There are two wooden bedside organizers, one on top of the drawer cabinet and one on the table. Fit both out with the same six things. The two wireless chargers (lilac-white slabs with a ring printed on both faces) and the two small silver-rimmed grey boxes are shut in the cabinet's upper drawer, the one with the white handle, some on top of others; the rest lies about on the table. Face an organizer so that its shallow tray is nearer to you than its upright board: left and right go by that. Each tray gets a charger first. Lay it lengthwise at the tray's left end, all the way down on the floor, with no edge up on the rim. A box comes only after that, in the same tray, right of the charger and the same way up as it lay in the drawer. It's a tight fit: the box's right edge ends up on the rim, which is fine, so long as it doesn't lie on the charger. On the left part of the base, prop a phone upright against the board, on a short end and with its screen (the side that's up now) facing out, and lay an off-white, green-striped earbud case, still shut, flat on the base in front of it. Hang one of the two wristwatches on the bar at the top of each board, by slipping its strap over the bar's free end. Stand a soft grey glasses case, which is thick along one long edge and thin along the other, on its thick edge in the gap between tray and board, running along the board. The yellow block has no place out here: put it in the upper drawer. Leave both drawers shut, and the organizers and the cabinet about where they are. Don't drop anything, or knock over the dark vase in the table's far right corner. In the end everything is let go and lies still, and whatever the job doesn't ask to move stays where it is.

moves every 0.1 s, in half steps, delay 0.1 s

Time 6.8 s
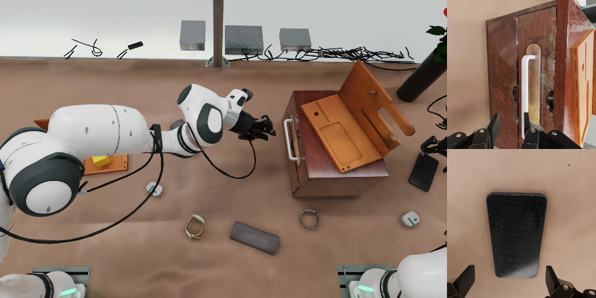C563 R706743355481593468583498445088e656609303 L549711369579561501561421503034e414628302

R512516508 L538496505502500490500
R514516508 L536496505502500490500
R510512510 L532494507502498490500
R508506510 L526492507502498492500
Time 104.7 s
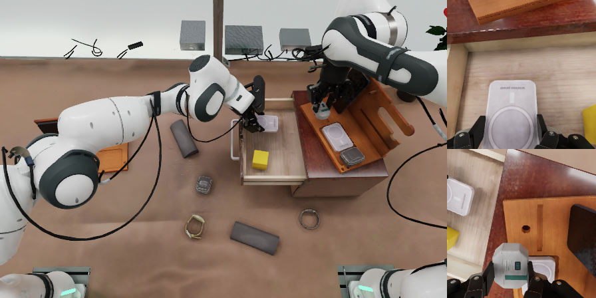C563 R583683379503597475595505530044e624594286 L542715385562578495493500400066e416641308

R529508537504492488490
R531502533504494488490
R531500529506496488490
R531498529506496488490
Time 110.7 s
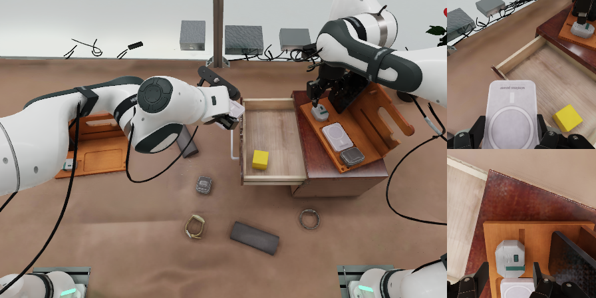C563 R587688387509597479593499536066e623598292 L506676367540580545577497436066e395591267

R464470423498482502515 L393488481500456496490
R467478405500480502500 L387492478498452496490
R475484411500482504500 L397494481498458496490
R471492405500482504500 L393498481498456496490
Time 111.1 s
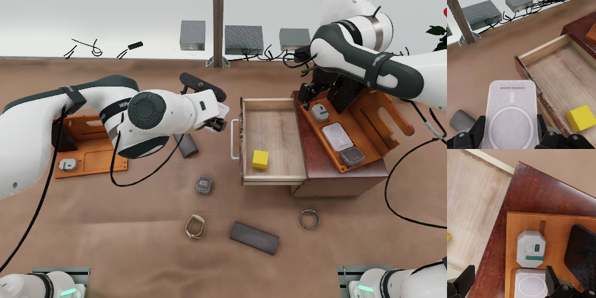C563 R581685381511597480591499542088e622595288 L496677366531580551588497452066e390589262

R467496401502482506500 L386502482500452498490
R471500413502484508500 L398500485500456498490
R465502407502484510500 L394504485500454496490
R463504401502482510500 L388508487500452496490
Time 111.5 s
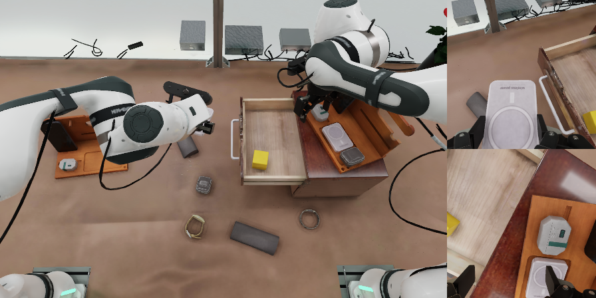C563 R576685370512598482587498549088e622591279 L485680364521581555595497469066e387587259

R469502413500486510500 L398506489500458496490
R467506407500484510500 L394510491502456496490
R465508403502484510500 L390512491502452496490
R469506415502486510500 L400508493502456496490
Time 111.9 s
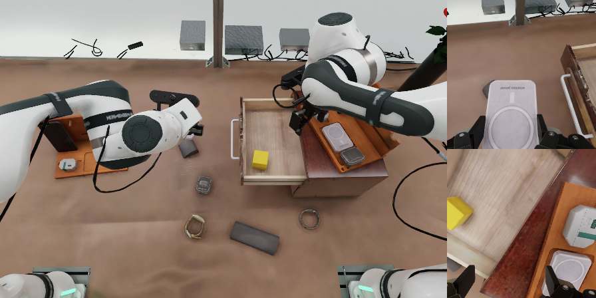C563 R571687360512598484584499555088e622588272 L475685362510581557599496488066e385587257

R467510409502484510500 L398514491502454496490
R465512405502482510500 L394516491502452496490
R473510417502484510500 L406512491504458498490
R471512413502484510500 L404516491504456498490
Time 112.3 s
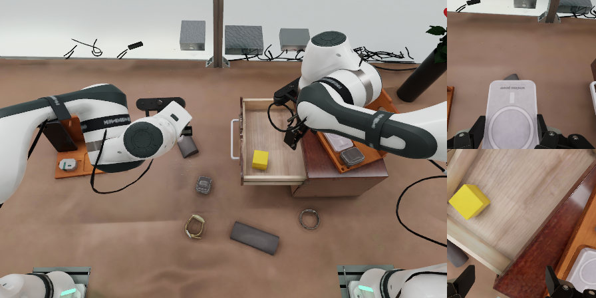C563 R566690350511598486579499561088e623586265 L464690362498582557600497508066e384586256

R469514409502484510500 L400520491504452498490
R472512419500486510500 L410514491504458496490
R471516413502484508500 L408520493504456496490
R469520411502484510500 L404526495504452496490
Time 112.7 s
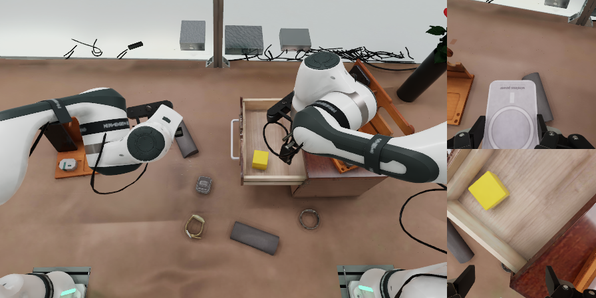C563 R562693340511599488575500566088e623585258 L455696361487582555596497527066e384586256

R474516421502486510500 L414520495504458498490
R475520417502484510500 L412528497504456498490
R473522413502484510500 L410536499504454498490
R476518425502486508500 L422532500504458498490
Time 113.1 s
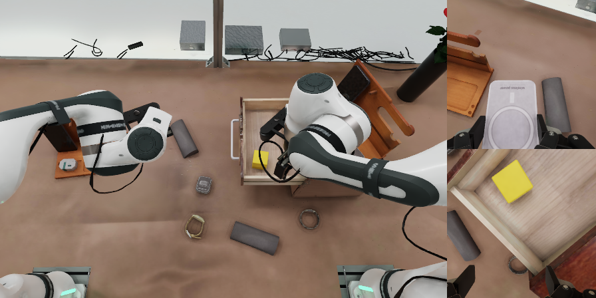C563 R557698331510599490570500571088e624585254 L444700360477583552589497545066e383586256

R476522419502484508500 L420540502502456500490
R475526417502484510500 L416546503502452500490
R480522427502486510500 L426540504502458500490
R480528423502486508500 L424544506502456498490
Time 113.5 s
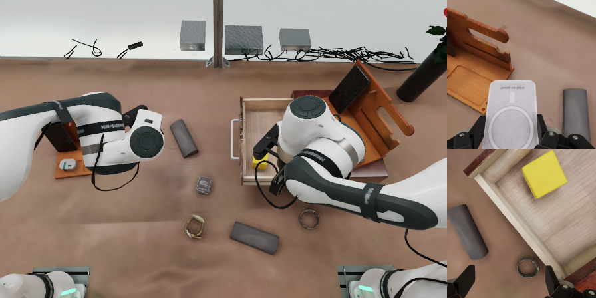C563 R553703321509599492564500576088e624585250 L435707359467583546579498561066e385587259

R478532421502484508500 L418548505502452498490
R482526431502486508500 L426538506502456498490
R480532429502486508500 L422542506502454500490
R482538427502484510500 L420546506500450500490
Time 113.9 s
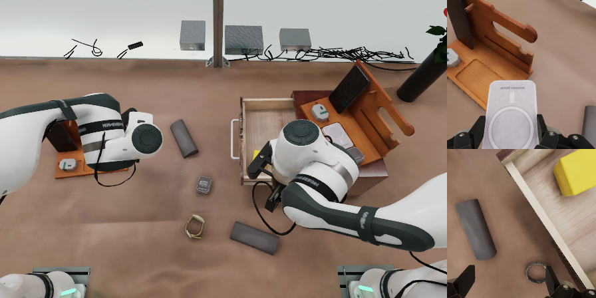C563 R548710311508600494558500581088e624585248 L425714359459583538565498576066e387588264

R486530438500488508500 L432538504500454498490
R486538434500486508500 L430544506500452498490
R484546433502484508500 L424548508500448498490
R484540441500486508500 L434540506500454500490
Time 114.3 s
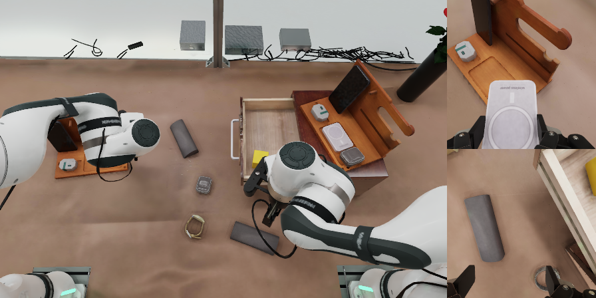C563 R546716304506600496553500585088e623585247 L417720359453583530552498586066e388590268

R484552439500486508500 L428544506500452500490
R482560439498486508500 L426546506500448500490
R482554447498488506500 L434538506502454500490
R484566447496486506500 L428542508502452500490
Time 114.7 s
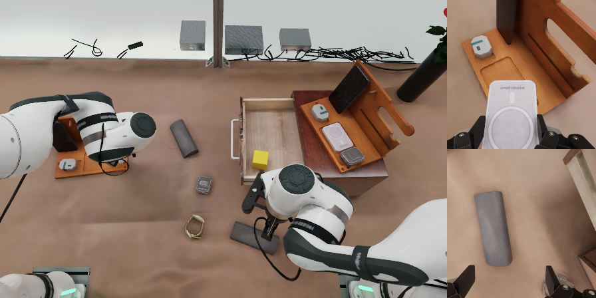C563 R544723297504600500546499589088e622585247 L408728360448583519534499594066e390593274

R484574449498486504500 L424544508502448500490
R487564460498488504500 L434536506502454502490
R491566462500488502500 L430538508500456502490
R493560468500490502500 L434534506500458502490
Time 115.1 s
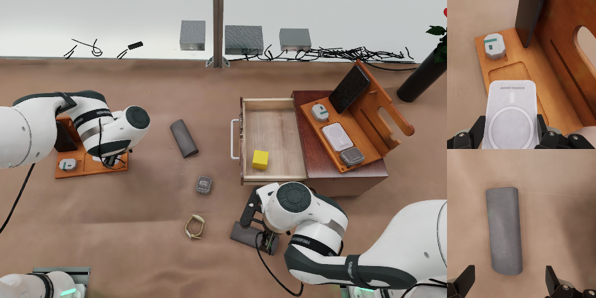C563 R543732291501600500540500592088e618586252 L400735360445583509516500599066e391596280

R493554472500492502500 L436532506502460502490
R495546474500494502500 L444524506502464502490
R497530482 L450518504502468502490
R498516488 L458514505502472502490
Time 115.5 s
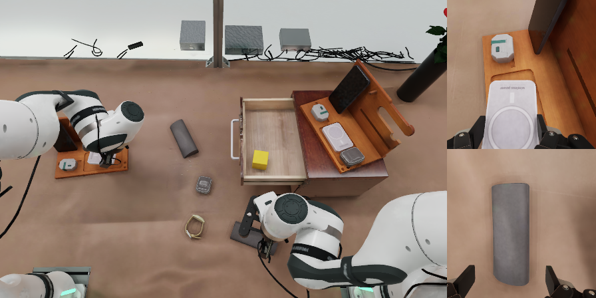C563 R542740287500600500535500594088e614587258 L392741361445583499500501600066e391599286

R498506492 L462510503502476502490
R500502496 L464506501502478502490
L464504501502480502490
L464504501502480502490
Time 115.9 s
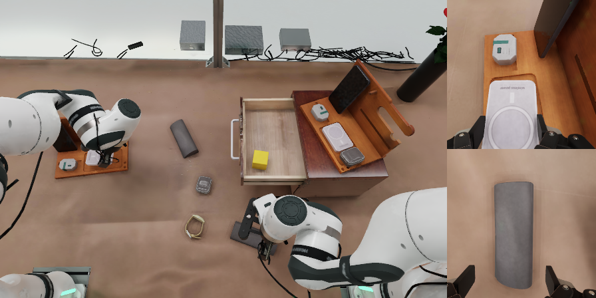C563 R542741287500600500535500594088e613587260 L390743362445583496495501600066e391600288

R500500496 L464504501504480502490
R500500496 L466504501504480502490
L472500501504482502490
L478498499502486502490
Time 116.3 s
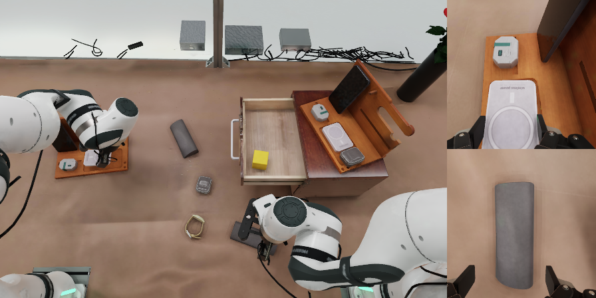C563 R541741287500600500535500594088e613587260 L387744362445583494491501600066e391601290

L482496499502488502490
L482494499502488502490
L482494499502488502490
L482494499502490502490
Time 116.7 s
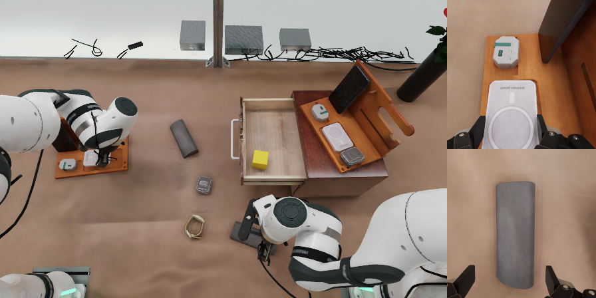C563 R541741286500600500535500594088e613587260 L386744362445583493489501599066e391602290

L488494498502492502490
L496496498
L502498496
L504498498
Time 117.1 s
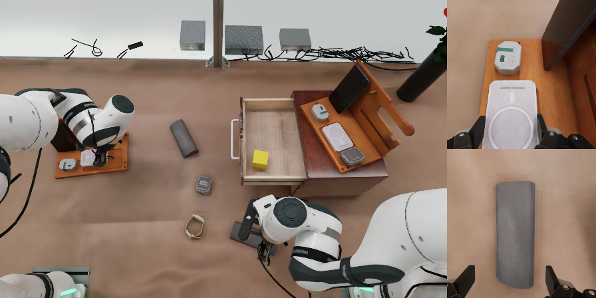C563 R541741286500600500535500594088e613587260 L384744362445583491485500599066e391602290

L504498498
hold
hold
hold
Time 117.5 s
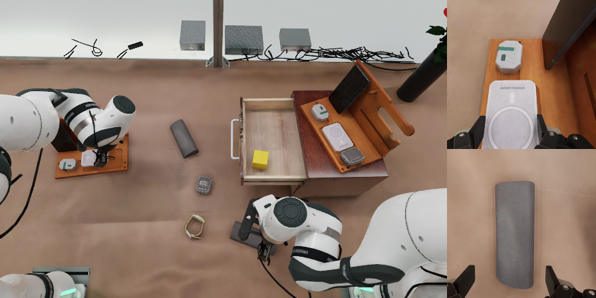C563 R542741286500600500535500594088e613587260 L385744362444583491485500599066e391602290

hold
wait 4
R498518498500496500500 L500512500
R494538496 L500524500
R494558494 L500530500
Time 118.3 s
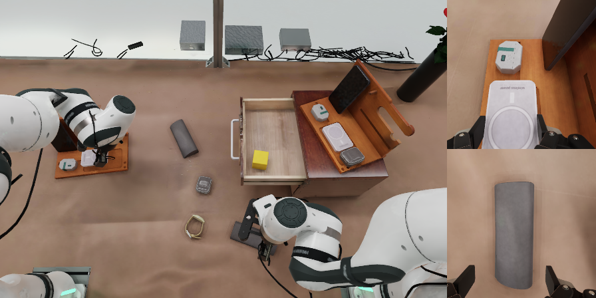C563 R542741287500600502534498594088e613588261 L384744362444583491485500599066e391602290

R492574488 L500536500
R492578488492500500500 L502530502
R490572490490500500500 L504524506
R486556494492502500500 L504516510
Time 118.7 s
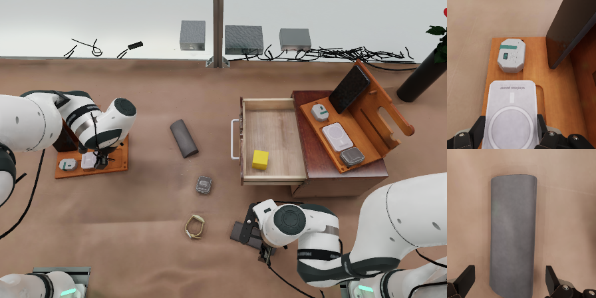C563 R543749286500600503532497595088e609590267 L384747361444582490484501599066e392603291

R482542497494502500500 L504512512
R482526501 L504512510
R484516502 L504512510
R486510502 L502512508
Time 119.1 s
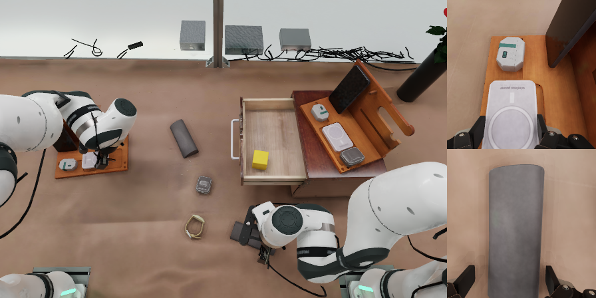C563 R543754286500600501533499595088e605593273 L384747361444582490484501599066e392603292

R486508502 L500508506
R488508502 L500510504
R488508502 L498512502
R490508502498502500460 L498512502
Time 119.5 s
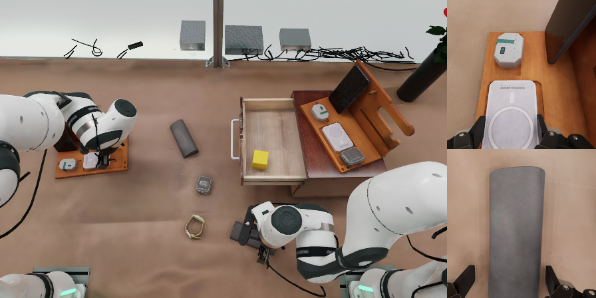C563 R542754286500600501533499594088e605594273 L385749362445583491484501599066e392604293

R492508502498500500460 L498512502
R496508500498500498460 L498506504500500502523
R500504500498500498460 L498502504500500502523
R502504500498500498460 L498500502500500502523
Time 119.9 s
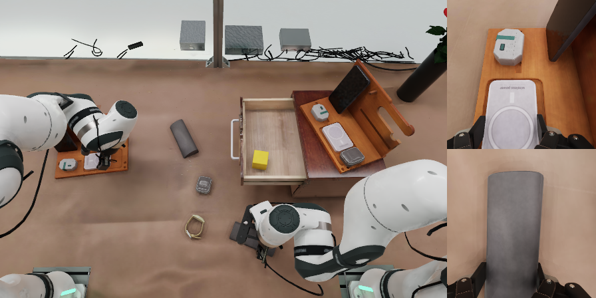C563 R541755286499600500533500594064e604594274 L385751362445583491484500599070e393605294

R502504498498500498460 L498500500500500502515
R502504498500500498460
R502504498
R502504498
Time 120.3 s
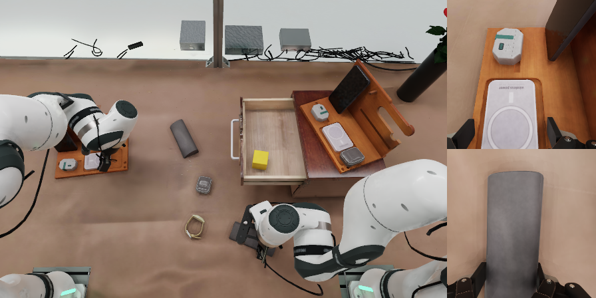C563 R540755286500600500533500594064e604594274 L385751362445583491484500599089e393605294

R502504498
R502504498 L498498500
R502504498 L496498500
R504504498 L496498500
R502504498
R504504498
R504504498
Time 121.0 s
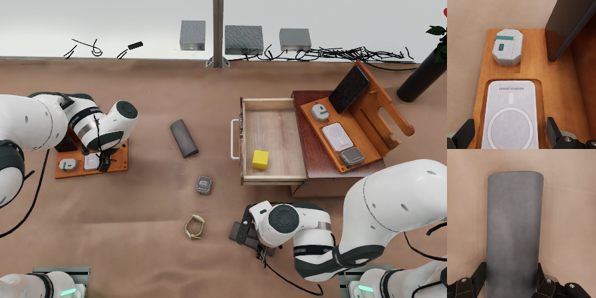C563 R540755286500600500533500594064e604594274 L384751362444582491484500599089e393605294

R504504498 L502494500
R504504498 L506490502
R504504498 L512482502
R502504498 L518476503
R504504498 L520472501
R504504498 L518474497
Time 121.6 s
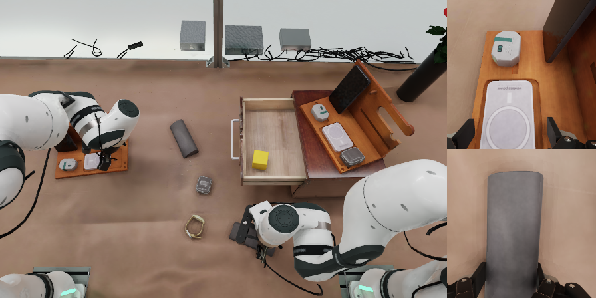C563 R540755286500600500533500594064e604594274 L385749363443582491484500599089e393605294

R504504498 L518474493
R504504498 L516474490
R504504498 L518472489
R504504498 L520470489
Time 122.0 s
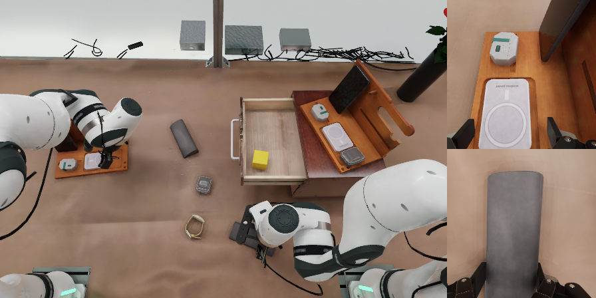C563 R540755286500600500533500594064e604594274 L386748364442581492485499599089e394605293

R504504498 L518470487498498494500
R504504498 L516474485498498494500
R504504498 L514478484498498494500
R504504498 L513482482498498494500
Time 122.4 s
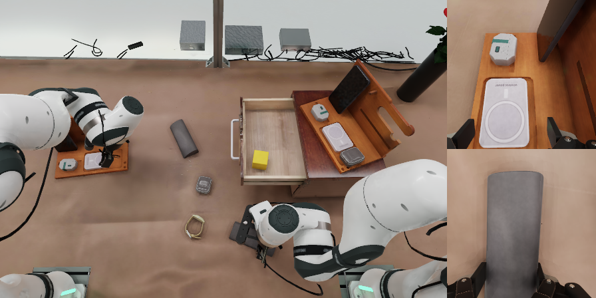C563 R540755286500600500533500594064e604594274 L387746365442581492485499599089e394605293

R504504498 L511482482498498494500
R504504498 L511484482496498494500
R504504498 L509484482496498494500
R504504498 L504488484
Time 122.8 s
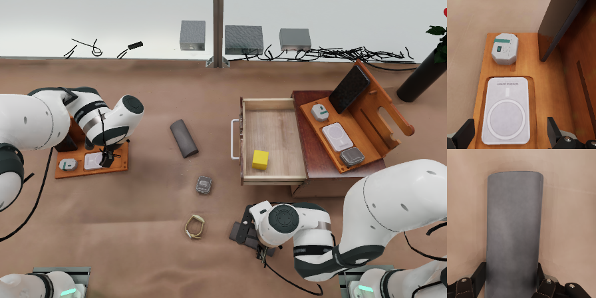C563 R540755286500600500533500594064e604594274 L389745365443582492484499599089e394604292

R504504498 L500494488
R504504498 L496500492
R504504498 L496504496
R504504498 L498506500
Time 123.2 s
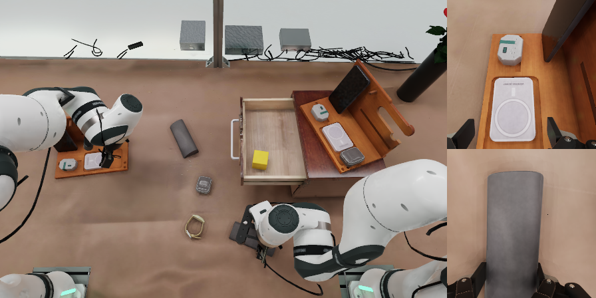C563 R540755286500600500533500594063e604594274 L389743363444582491484501599089e393603290

R504504498 L500506504
R504504498 L502504506
R504504498 L502504506
R504504498 L502504506
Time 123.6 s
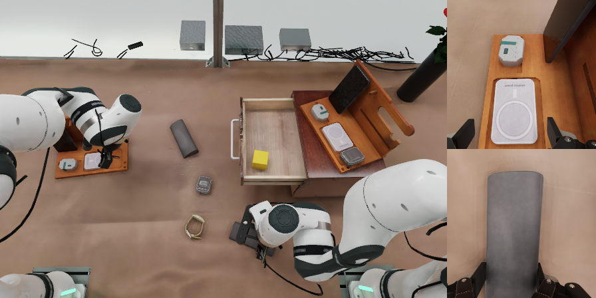C563 R540755286500600500533500594063e604594274 L389743362444582490484501599089e393602290

R504504498 L504504506
R504504498 L504504506
R504504498 L502504506
R504504498 L502504504
R504504498 L500504504
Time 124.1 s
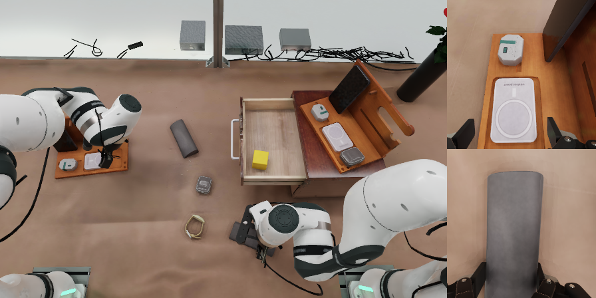C563 R540755286500600500533500594063e604594274 L389744363445583490485501599089e393602290

R504504498 L500502502
R504504498
R504504498
R504504498
R504504498
R504504498
R504504498
R504504498
R504504498 L522500497500502498500
R504504498 L546498491500504496500
R504504498 L568494486500506494500
R504504498 L579490484500508492500
R504504498 L583486483500508492500
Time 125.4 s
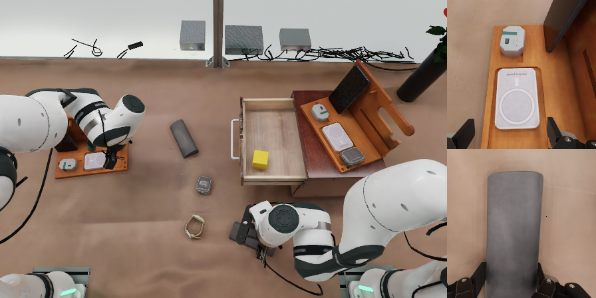C563 R540755286500600500533500594063e604594274 L396744361447584492487502599089e394602290

R504504498 L581482480502508492500
R504504498 L579480480502510492500
R504504498 L579478478502510492500
R504504498 L577474478500508492500
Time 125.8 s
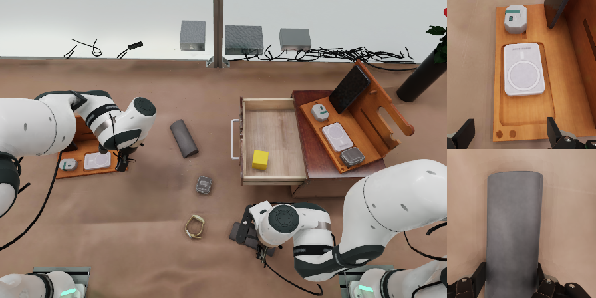C563 R540755286500600500533500594063e604594274 L407744360450586494491502600089e396602289

R504504498 L577472476500508492500
R504504498 L575470478500508492500
R504504498 L575470476500510492500
R504504498 L575470476500510494500
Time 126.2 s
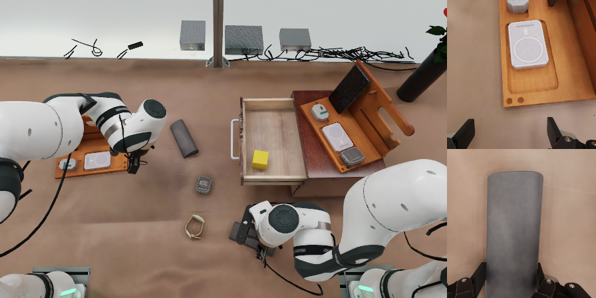C563 R540755286500600500533500594063e604594274 L419743358454589495495502600089e398602288

R504504498 L575472476500510494500
R504504498 L575472474500510494500
R504504498 L573472474500508494500
R504504498 L573474474500508494500
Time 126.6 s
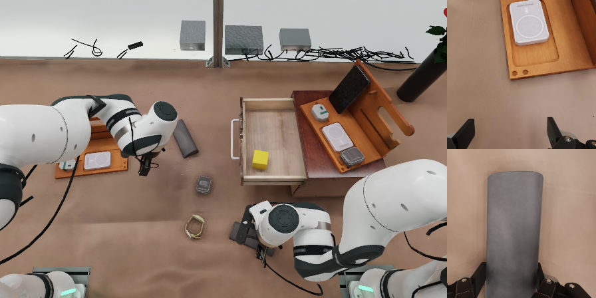C563 R540755286500600500533500594063e604594274 L431741355458591498499502600089e400602286

R504504498 L573474476500508494500
R504504498 L573476476500510494500
R504504498 L573478476500510494500
R504504498 L575482474500510494500
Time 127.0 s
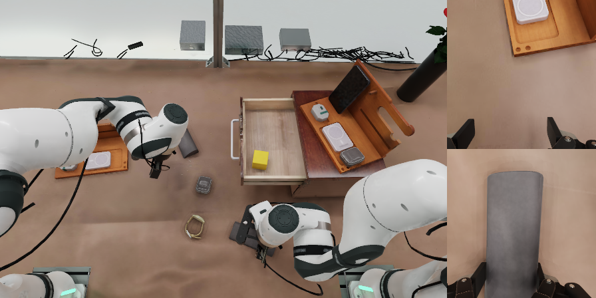C563 R540755286500600500533500594063e604594274 L442739353463593499503502600089e402602285

R504504498 L575484476500508494500
R504504498 L577488476500508494500
R504504498 L579492478498508494500
R504504498 L579496478498510494500
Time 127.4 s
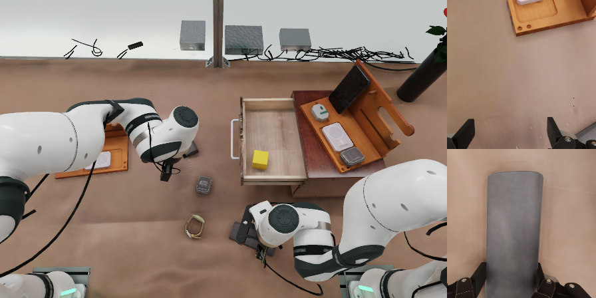C563 R540755286500600500533500594063e604594274 L454737349467594501508501600089e404602283

R504504498 L581500478498510494500
R504504498 L581506476498510494500
R504504498 L583508477498508492500
R504504498 L583512477498508492500
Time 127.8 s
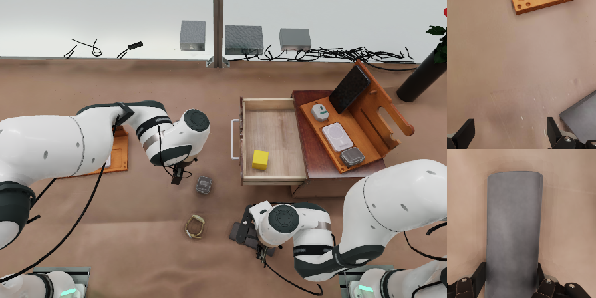C563 R540755286500600500533500594063e604594274 L465736346471596502512501599089e406603283

R504504498 L583514477500508492500
R504504498 L561512484500506496500
R504504498 L555514482500506496500
R504504498 L551516482500504496500
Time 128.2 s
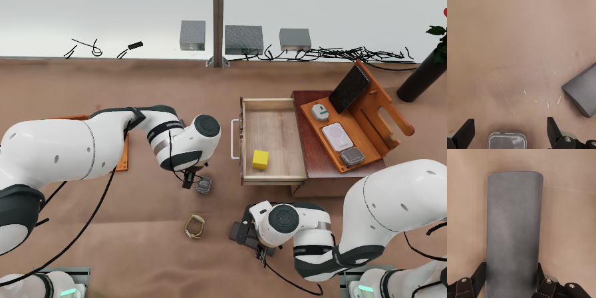C563 R540755286500600500533500594063e604594274 L476737343475597503517501599089e409605283

R504504498 L549516481500504496500
R504504498 L538514485
R504504498 L532516485500502498500
R504504498 L528516485
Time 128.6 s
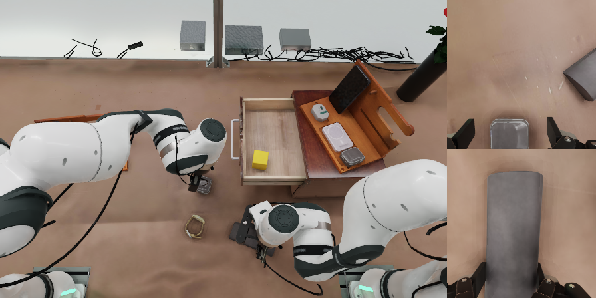C563 R540755286500600500533500594063e604594274 L480739341477597504519501598089e411607284

R504504498 L526516485500502498500
R504504498 L526516485
R504504498 L524516485500502498500
R504504498 L524516485
